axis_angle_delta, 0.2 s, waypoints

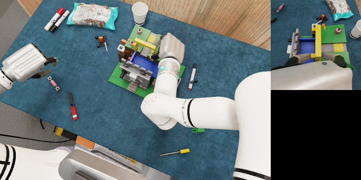R 459 22 194, 4 64 -77, 100 -5 1, 22, tips -4 74 124, -2 121 131, -9 86 77, -27 86 72, -46 90 69. L 259 328 185, 34 -16 -93, 84 -40 38, 16, tips -2 76 133, 0 117 139, 10 86 85, 28 87 81, 46 93 78. Camera 132 -46 767, 28 11 -95, 39 -92 0

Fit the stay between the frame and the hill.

right position: -0.3 -0.1 -0.6; rotation: -0.25 0.97 0.08 1.1; gripper: 0.0; thumb: 0.0 0.0 0.0; index: 0.0 0.0 0.0; middle: 0.0 0.0 0.0
left position: 0.0 0.0 0.0; rotation: -0.99 -0.01 -0.10 0.1; gripper: 2.3; thumb: 0.0 0.1 0.0; index: 0.0 -0.1 0.0; little: 0.0 0.0 0.0
